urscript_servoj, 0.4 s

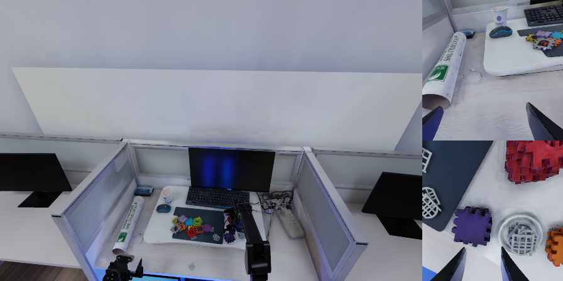R joints 9 118 107 -66 -8 -20, 443 -202 120, 17 17 -97, 52 -85 -6, 38. L joints -2 2 1 -11 -5 4, 240 303 118, 96 3 -27, 1 -100 -7, 87. Camera -268 -144 1121, 86 9 -50, 10 -99 0
servoj([0.1642, 2.0557, 1.8755, -1.1496, -0.1377, -0.3560]) # right
rq_move(145) # right
servoj([-0.0303, 0.0419, 0.0232, -0.1931, -0.0820, 0.0627]) # left
rq_move(0) # left

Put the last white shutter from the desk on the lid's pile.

servoj([0.5272, 1.9322, 1.6227, -1.0079, -0.0254, -0.0926]) # right
rq_move(146) # right
